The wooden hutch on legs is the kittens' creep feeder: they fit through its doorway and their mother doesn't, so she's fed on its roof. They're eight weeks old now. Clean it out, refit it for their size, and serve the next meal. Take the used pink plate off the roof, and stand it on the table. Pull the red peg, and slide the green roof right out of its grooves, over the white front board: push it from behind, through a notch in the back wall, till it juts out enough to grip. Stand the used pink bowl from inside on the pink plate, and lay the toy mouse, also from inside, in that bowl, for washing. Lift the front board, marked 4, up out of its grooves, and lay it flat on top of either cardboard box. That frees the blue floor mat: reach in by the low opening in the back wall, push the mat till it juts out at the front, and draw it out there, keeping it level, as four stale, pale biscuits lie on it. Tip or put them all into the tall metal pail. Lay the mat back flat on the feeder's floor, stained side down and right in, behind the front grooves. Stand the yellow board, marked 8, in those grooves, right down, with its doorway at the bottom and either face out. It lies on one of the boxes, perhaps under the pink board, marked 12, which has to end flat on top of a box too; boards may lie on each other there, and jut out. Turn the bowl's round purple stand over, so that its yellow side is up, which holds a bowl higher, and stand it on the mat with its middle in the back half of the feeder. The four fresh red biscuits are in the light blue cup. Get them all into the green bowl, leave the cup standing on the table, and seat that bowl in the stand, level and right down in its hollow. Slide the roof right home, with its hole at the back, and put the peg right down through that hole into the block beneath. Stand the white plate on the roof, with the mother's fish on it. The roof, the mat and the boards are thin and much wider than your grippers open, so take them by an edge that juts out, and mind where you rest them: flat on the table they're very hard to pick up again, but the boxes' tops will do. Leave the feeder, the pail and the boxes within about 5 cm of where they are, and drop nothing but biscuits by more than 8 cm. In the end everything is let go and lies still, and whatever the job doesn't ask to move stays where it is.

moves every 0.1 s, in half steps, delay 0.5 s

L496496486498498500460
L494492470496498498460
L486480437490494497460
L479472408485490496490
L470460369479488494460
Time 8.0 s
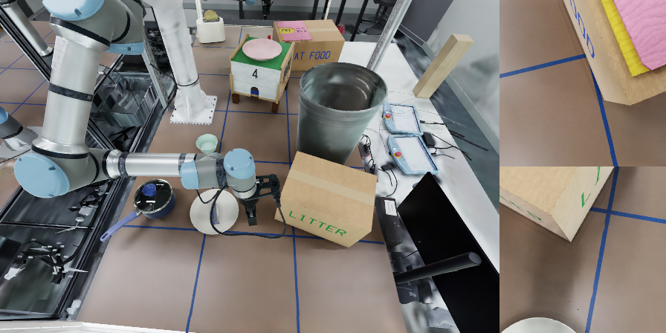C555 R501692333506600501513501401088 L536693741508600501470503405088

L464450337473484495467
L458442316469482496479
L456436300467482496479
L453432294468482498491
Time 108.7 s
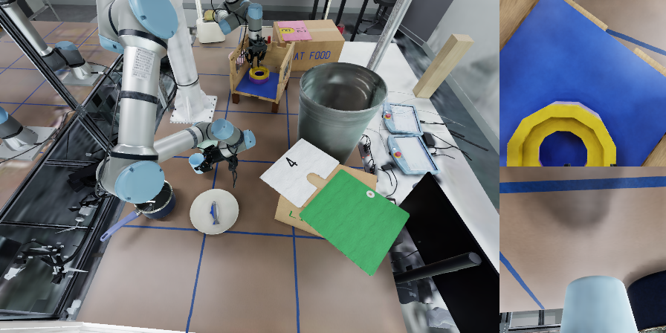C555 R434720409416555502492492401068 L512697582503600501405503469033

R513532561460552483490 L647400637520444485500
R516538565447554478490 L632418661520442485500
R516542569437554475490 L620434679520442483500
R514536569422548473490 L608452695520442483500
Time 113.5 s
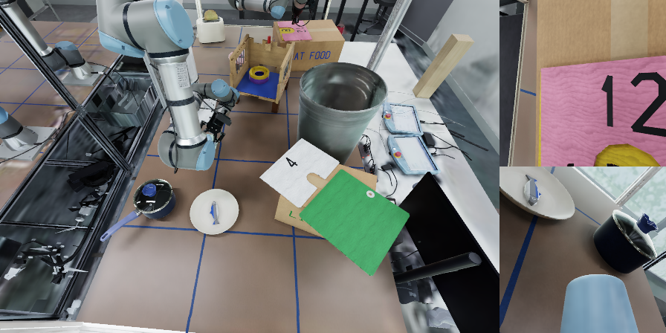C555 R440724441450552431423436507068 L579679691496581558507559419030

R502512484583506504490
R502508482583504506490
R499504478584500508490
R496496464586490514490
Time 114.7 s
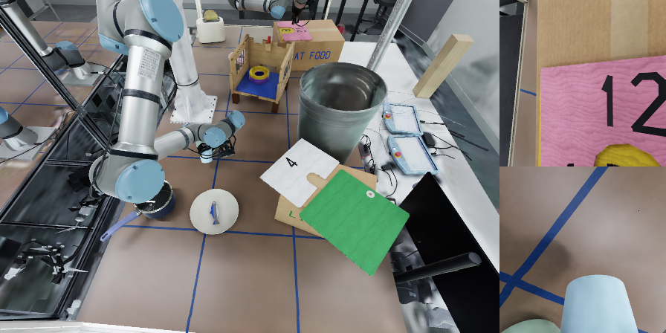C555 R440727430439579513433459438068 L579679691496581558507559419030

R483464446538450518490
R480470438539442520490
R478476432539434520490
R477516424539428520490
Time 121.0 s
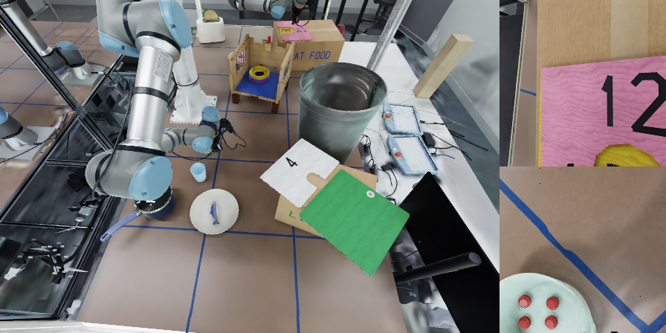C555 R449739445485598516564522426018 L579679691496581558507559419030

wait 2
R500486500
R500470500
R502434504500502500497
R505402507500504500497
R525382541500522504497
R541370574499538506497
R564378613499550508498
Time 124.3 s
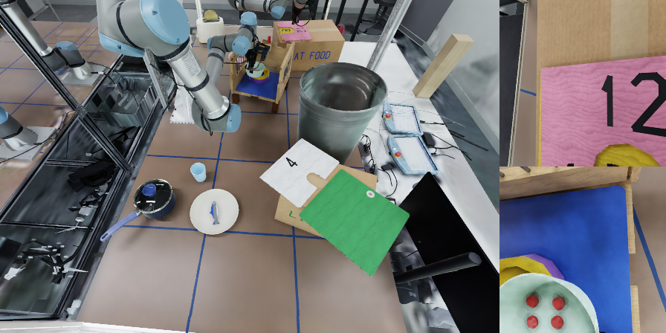C555 R504691557503598521459520411003 L579679691496581558507559419030

R501500512
R501498508
R501496506
R500496504
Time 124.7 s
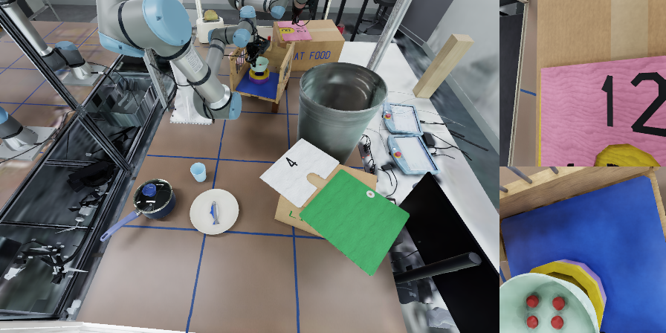C555 R508692571510598518447521418003 L579679691496581558507559419030

R500496504
R500496504
R498496504
R498496504
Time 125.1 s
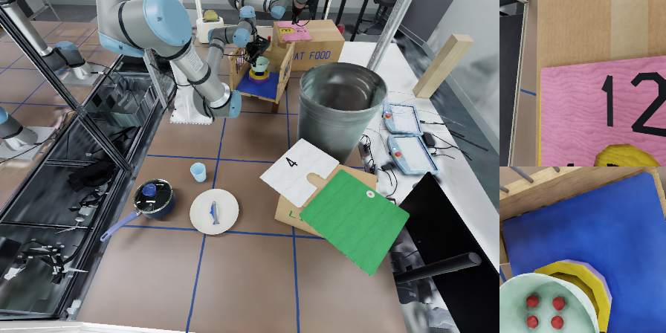C555 R508693573511598518445521419003 L579679691496581558507559419030

R498496504
R500496504
R500496502
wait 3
R500510502503500496498
R500520502507500493498
R502536502513500490498
R502548500517500488498
R502550500513500490498
R500548498509500493498
R500544498505500495498
R500542498
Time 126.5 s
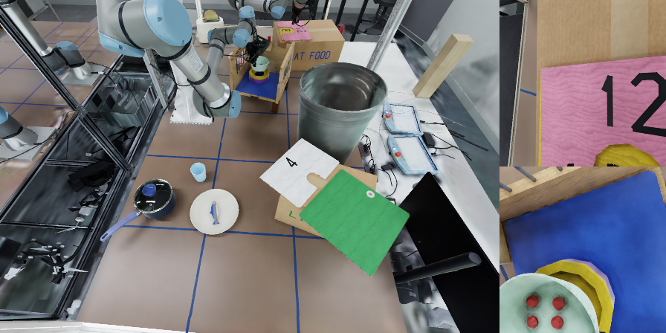C555 R508694573512597519445523419003 L579679691496581558507559419030

R500532496
R500522498
R500514498500500500522
R500508498500500500522
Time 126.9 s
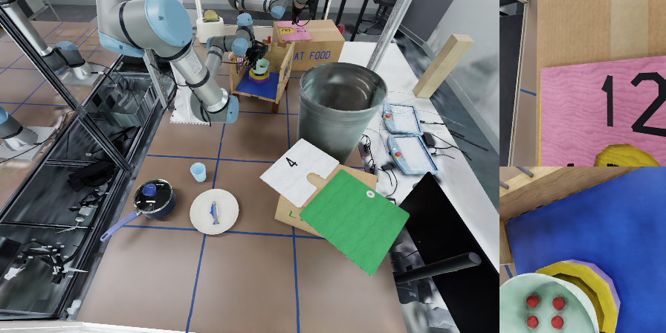C555 R509699574516595525446530421003 L579679691496581558507559419030

R500506498500500500522
R500506496500500500522
R500506496500500500509
R500504496
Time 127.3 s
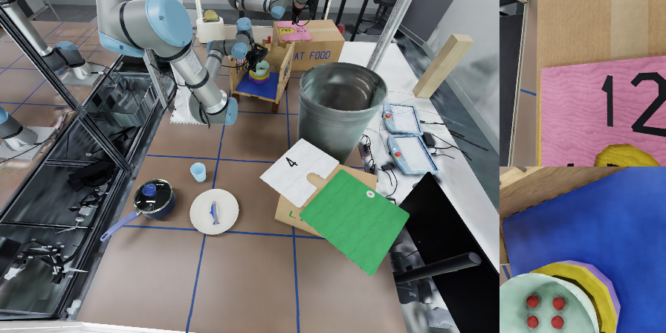C555 R509702574517595526447531421003 L579679691496581558507559419030

R500504496
R500504498
hold
hold
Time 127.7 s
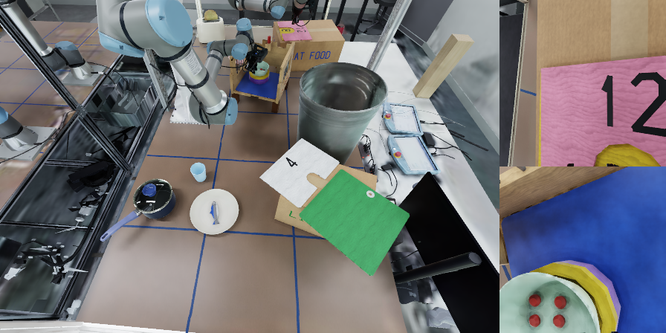C555 R509703574517595526447531421025 L579679691496581558507559419030

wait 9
R498482496 L500512500
R493468493 L500524498
R487432479498498504500 L500542498
R480400468497498506500 L500560496
R467378427489492525500 L500558498
R457364394481486543500 L500552498
R446378353475482557500 L498542498
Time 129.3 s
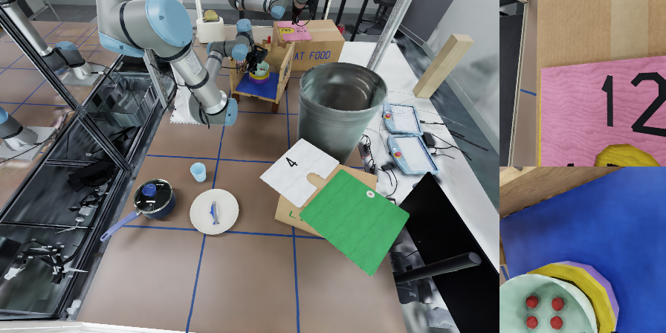C555 R508703573517595526447531421024 L579679691496581558507559419030

R439396324470480568500 L498534500
R434424302470480572500 L498526500
R432446289473482574500 L498518500
R434468282474484572500 L498512500
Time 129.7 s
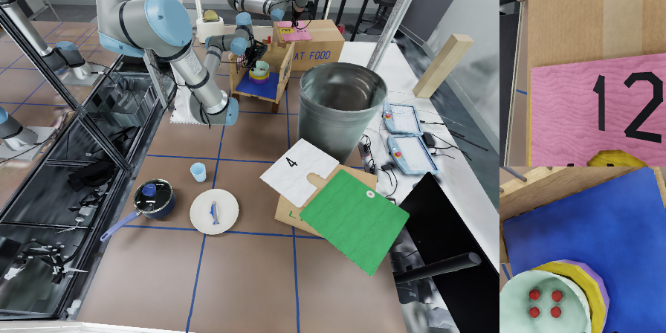C555 R506694569513596523447527420024 L579684691496581558507559419030

R435486278476488571500 L498508500
R437498278482490569500 L498506500
R437508278486494568500 L498504500
R437516280492498565500 L498504500
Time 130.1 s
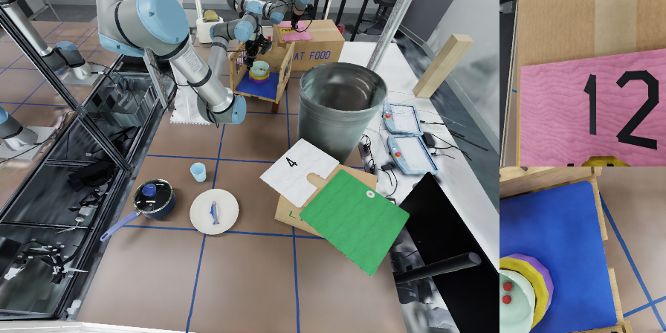C555 R499682549486598511450503414024 L579688691496581558507559419030

R437522280496502565500
R436528284503508560500
R436534286509514557500
R434540288518522548500
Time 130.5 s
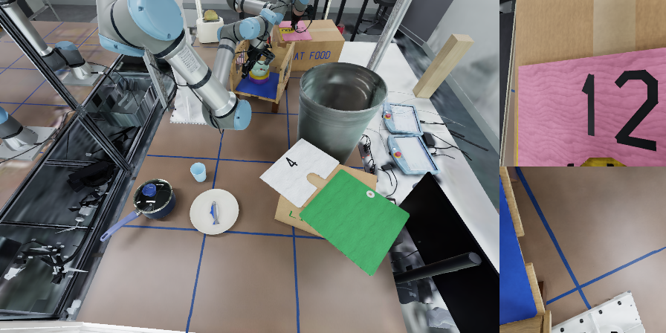C555 R492681522458591498458479412024 L579689691496581558507559419030

R435544290525530541500
R435550294534538530500
R433554296541546519500
R436560298547554504500
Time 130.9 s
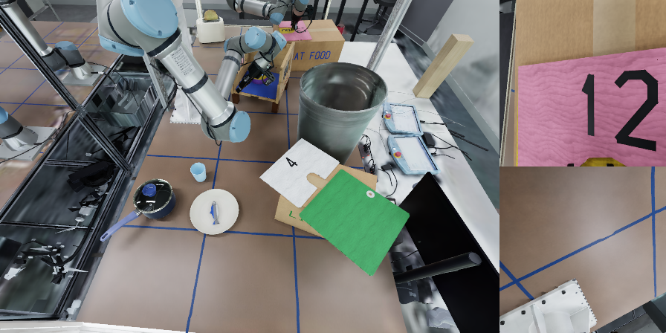C555 R485684498437578495466466412024 L579689691496581558507559419030

R438562300552560494500
R444562299554564483500
R449560297558568477500
R465556295559570471500
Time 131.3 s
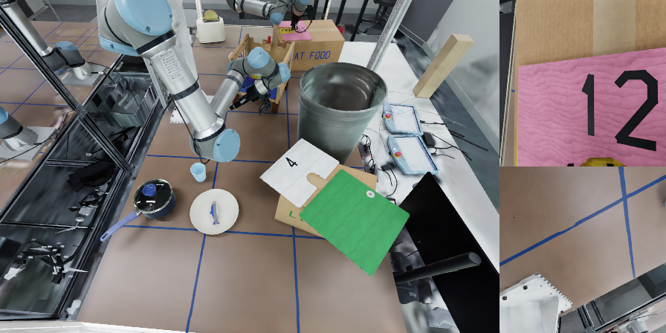C555 R476690469422562509463466413024 L579689691496581558507559419030

R479552291560570467500
R504542294556566463500
R522536296552560460500
R541522308543552459500
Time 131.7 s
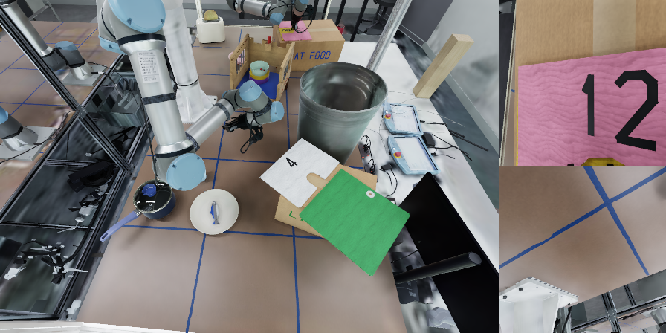C555 R468699445428557539443483419024 L579689691496581558507559419030

R557514318537546457500
R572504328529542456500
R583496335523538455500
R594488342519536453500
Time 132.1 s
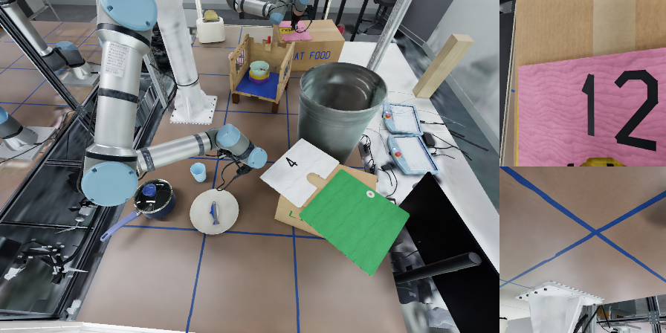C555 R466706420450551570422509438024 L579689691496581558507559419030

R601482347515536454500
R609476350511534454500
R615472353508534453500
R627466346506538451500
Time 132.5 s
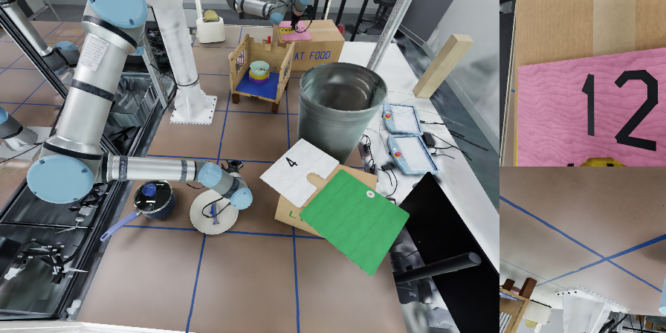C555 R472709398474545585415532457024 L579689691496581558507559419030

R638462338504540449500
R647460331502544445500
R652458327499548444500
R656458322495550444500
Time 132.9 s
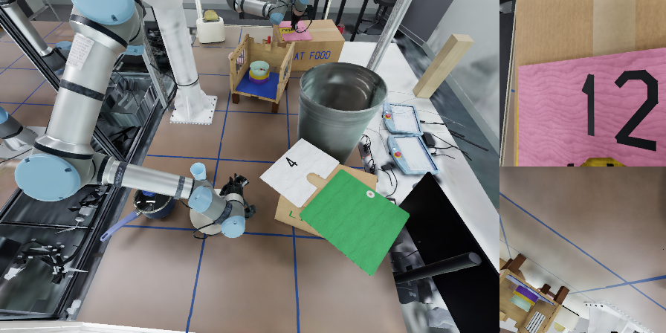C555 R484708379496543590418550472024 L579689691496581558507559419030

R658458322491554445500
R660458320487556445500
R662460321483556446500
R664460323481558444500
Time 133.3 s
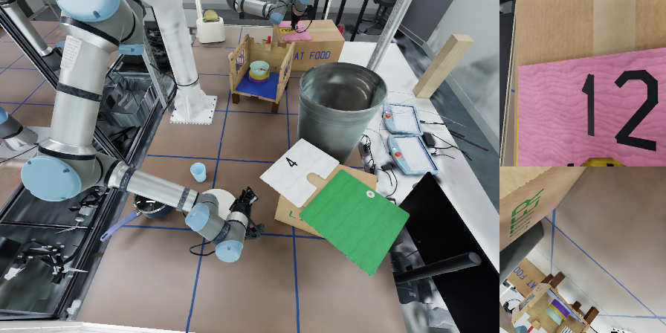C555 R497705363515540590425564484024 L579689691496581558507559419030

R666462325479560442500
R673464332478564436500
R680468339478566432500
R672474369480564432500
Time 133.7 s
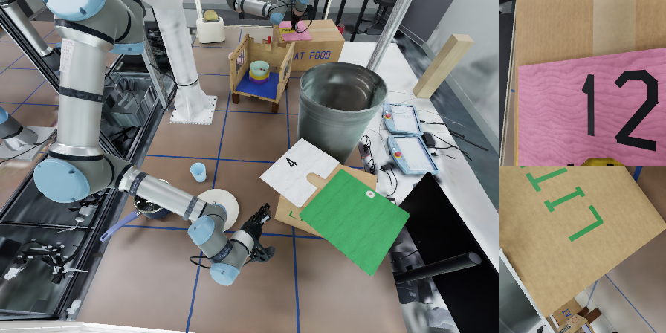C555 R518700340546535582442581498024 L579689691496581558507559419030

R659482398482560434500
R629488432485548445500
R600492458489538455500
R566494476492524471500
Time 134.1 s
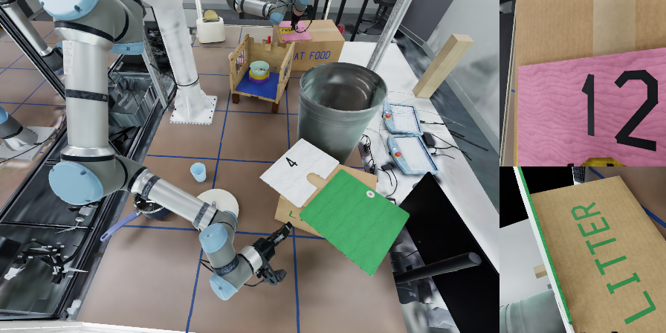C555 R538696319571526565463593504024 L579689691496581558507559419030

R541494489496514482500
R524494495499508490500
R514496498499504494500
R508496499
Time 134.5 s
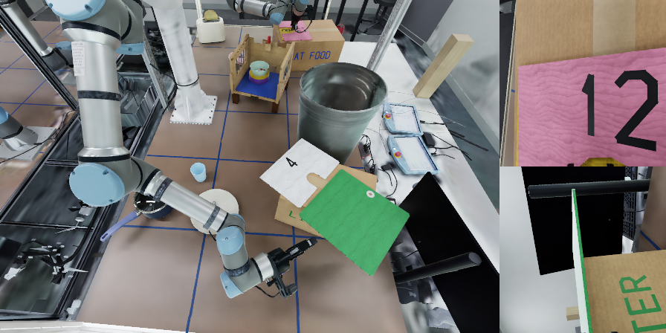C555 R557693306589508544490599502024 L579689691496581558507559419030

R506496499
R504496500
R504496500
R504496500
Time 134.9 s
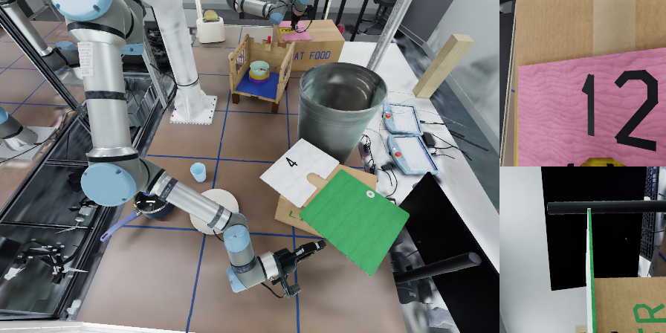C555 R562693304593501537499600500024 L579689691496581558507559419030

hold
hold
hold
hold
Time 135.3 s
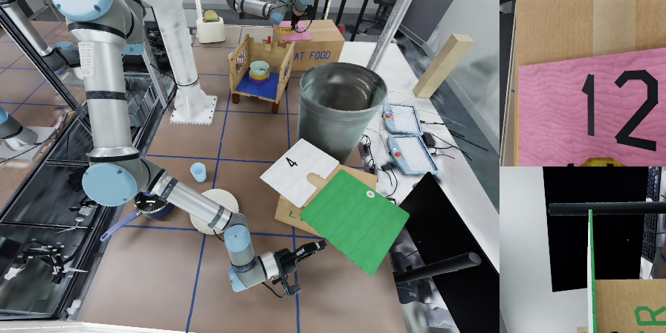C555 R563693304593500536500600500024 L579689691496581558507559419030

L502500500
L506498499
L514498500
L520498502
L527498503
L500500500
hold
L486500498
L486500498
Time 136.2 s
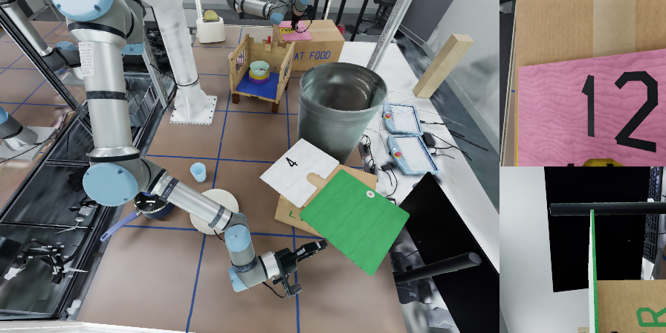C555 R563693304593500536500600500024 L580689691496581559507559419029

L488500497
L490500499
L494500499
hold
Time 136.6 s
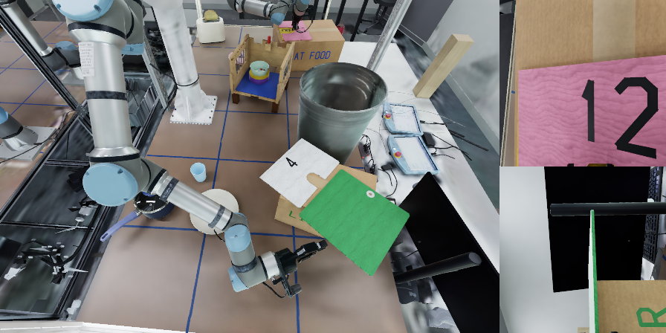C555 R563693304593500536500600500024 L581689691495581559507559419030

hold
hold
hold
L500496500
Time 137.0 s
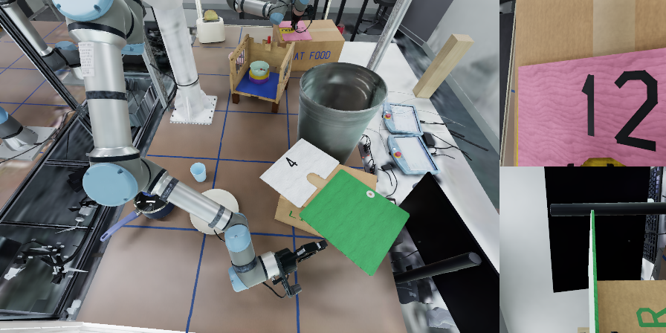C555 R563693304593500536500600500024 L579689691496581558507559419030

L500494502500500502500
L504494502
L508494501
L514496502
L518496502
L521496504
L523496503
L525496503
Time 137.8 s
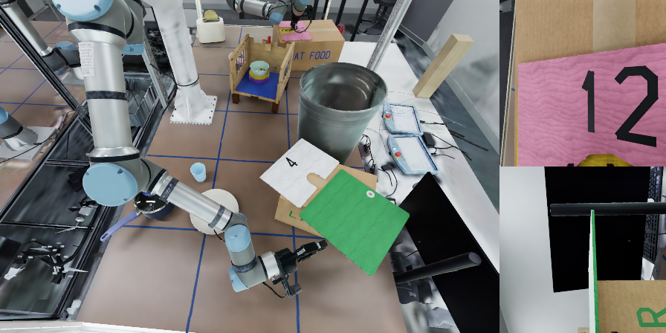C555 R563693304593500536500600500024 L579689691495581559507559419030

L525496503
L527496503
L527496503
L527496503
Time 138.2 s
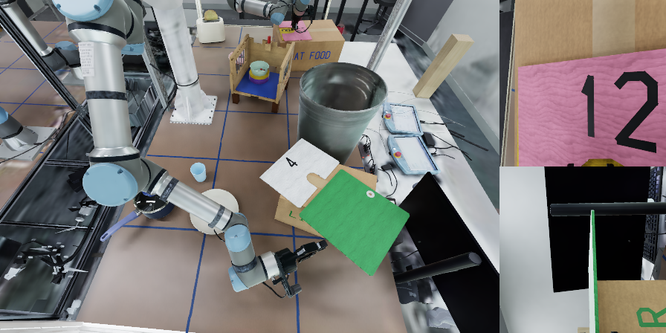C555 R563693304593500536500600500024 L580689691495581559506559419030

L527496503
L527496503
L527496503
L527496503
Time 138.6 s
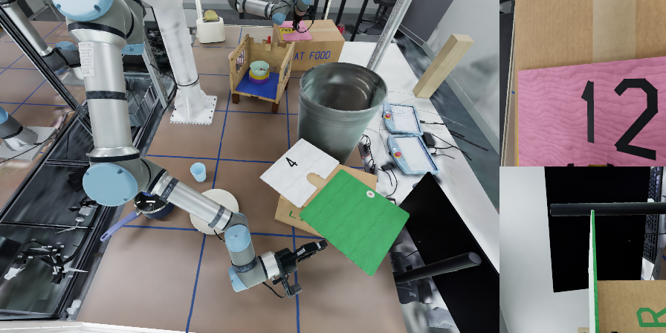C555 R563693304593500536500600500024 L582689691495581559506559419030

L527496503
L531496502
L532498502
L537498504
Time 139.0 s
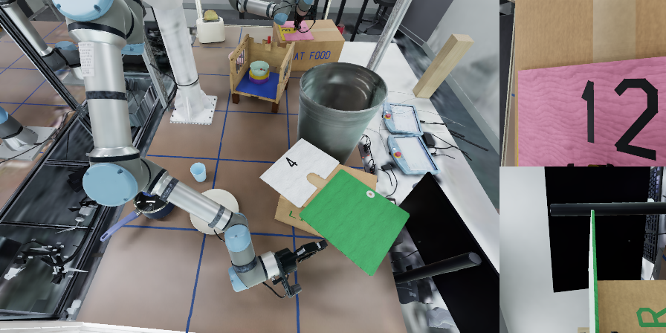C555 R563693304593500536500600500024 L585689692495581559506559419030

L539498503
L531496502
L523496503
L514494502
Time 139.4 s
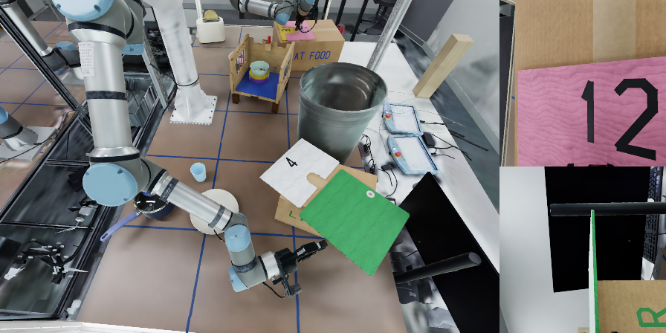C555 R563693304593499536500600500024 L588689692494581559506559419030

L510494501
L508494501
L506494501
L506494501
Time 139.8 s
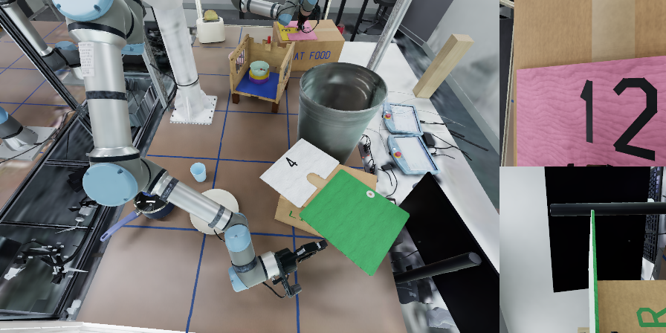C555 R563693304593499536500600500024 L591689692494581559506559419030

L506494501
L506494501
L506496501
L504496502
L504496502
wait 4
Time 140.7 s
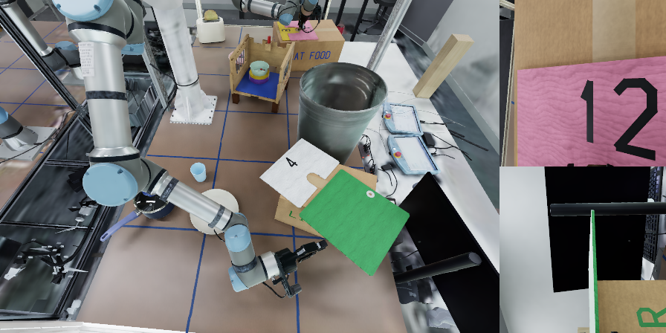C555 R563693304593499536500600500024 L592689692495581559507559419030

L510500501
L518500502
L531500502
L541500503
L549500504
L555500505
L559500505
L561500505
L561500505
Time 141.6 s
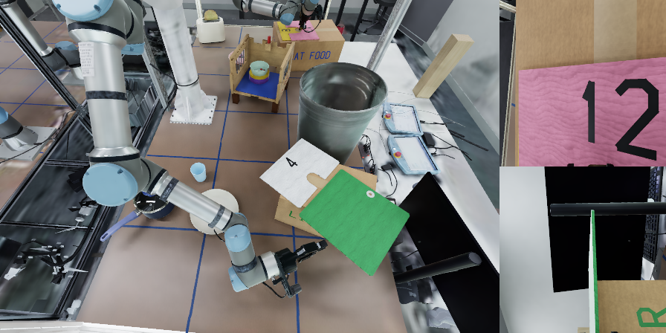C555 R563693304593499536500600500024 L595689692495581559507559419030

L561500505
L561500507
L561500507
L561500507
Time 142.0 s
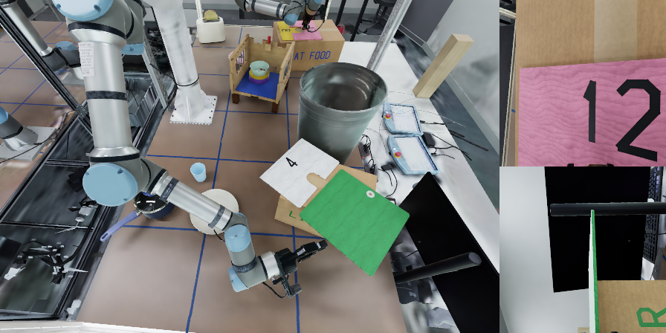C555 R563693304593499536500600500024 L601689693495581559507559419030

L561500505
L561500505
L561500505
L559500505
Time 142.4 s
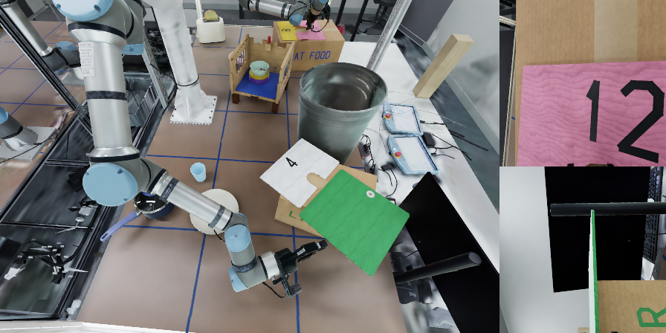C555 R563693304593500536500600500024 L608689694495581559507559419030

L559500505
L557500505
L557500505
L553502504
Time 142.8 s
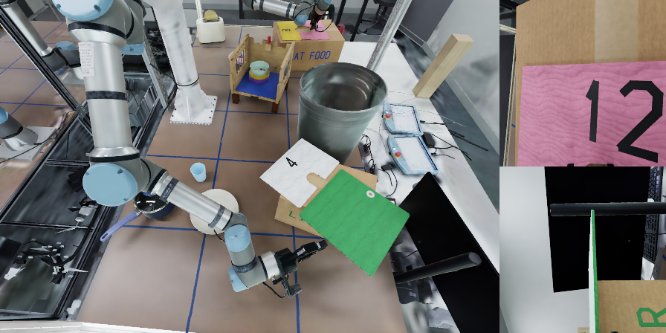C555 R563693304593500536500600500024 L616689694495581559507559419030

L549502504
L543502503
L539500503
L534500502
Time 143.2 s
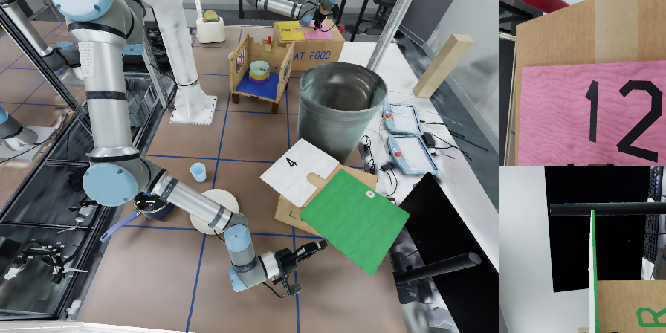C555 R563693304593500536500600500024 L622689695495581559507559419030

L531500502
L522500501
L514502500
L500500500
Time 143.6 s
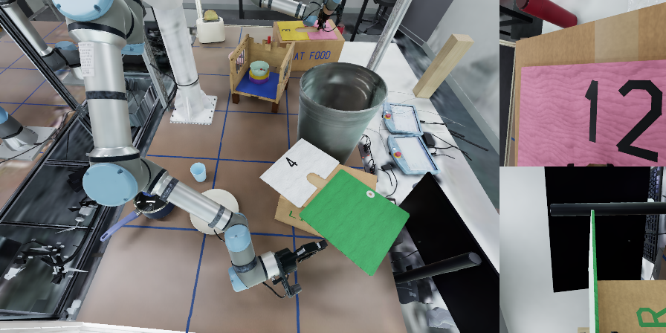C555 R563693304593500536500600500024 L629689695495581559507559419030

L488498499
L463490496
L443484497
L415488496
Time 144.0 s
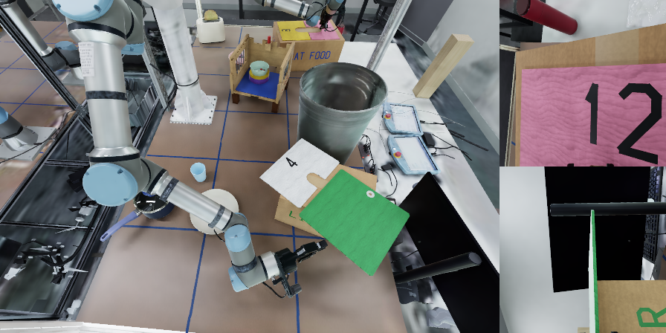C555 R563693304593500536500600500024 L633689696495581559507559419030

L393492495500502500500
L374498493
L362502494
L354504495500504502500
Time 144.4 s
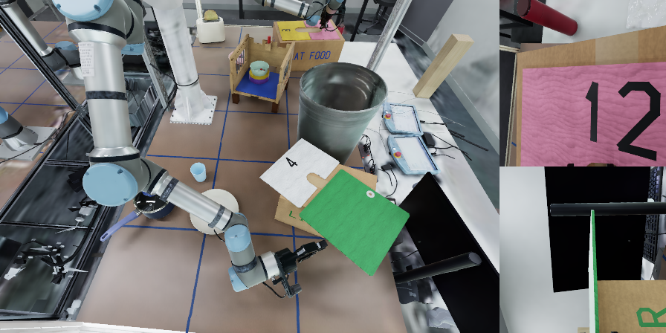C555 R563693304593500536500600500024 L633688696495581559507559419030

L350504496
L354504495
L358504495500504502500
L380504494
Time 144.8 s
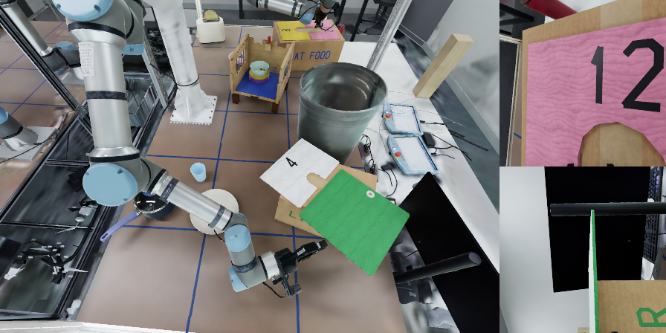C555 R563693304593500536500600500024 L623686695496581558507559419030

L401504496
L431504496
L456504499
L474504499
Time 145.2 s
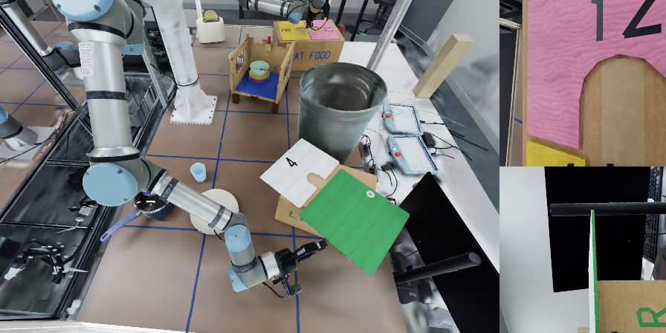C555 R563693304593500536500600500024 L604686695496581558505559419030

L486504500
L492504499
hold
hold
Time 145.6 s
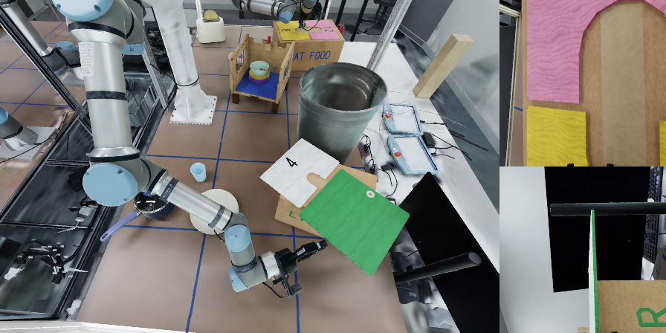C555 R563693304593500536500600500024 L592686694497581558504559419030

hold
L504502500
L504500500
L504500500
